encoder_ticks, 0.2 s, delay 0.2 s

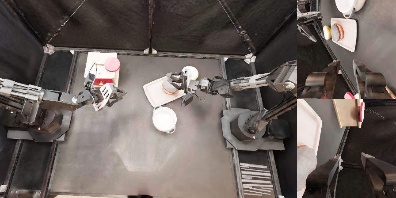R joints -37 5 58 -23 -49 -78, 208 -99 128, 32 91 -28, 13 24 96, 33. L joints 0 -17 53 -103 -28 -2, 96 110 157, 47 -64 -61, -29 54 -79, 25. Camera -199 -5 871, 37 0 -93, 4 -100 2
1626,2099,2710,1787,1488,1160,33,2043,1859,2645,876,1724,2023,25

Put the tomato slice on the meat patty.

1616,2186,2564,1690,1483,1236,34,2043,1859,2645,876,1724,2023,24
